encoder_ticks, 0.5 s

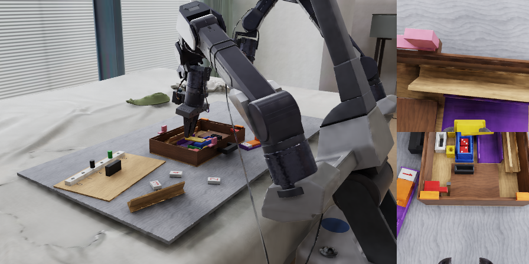R joints 25 107 -74 29 3 -67, 338 -160 129, 1 26 -97, 100 -2 0, 23. L joints -40 133 -109 38 23 -39, 386 52 65, 17 2 -98, 9 -100 0, 19. Camera -256 941 436, 54 -78 -32, -82 -57 0
2334,3262,1201,2379,2081,1282,23,1589,3562,808,2476,2305,1600,19

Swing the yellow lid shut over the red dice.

2334,3262,1201,2379,2081,1282,22,1589,3566,804,2460,2288,1734,0
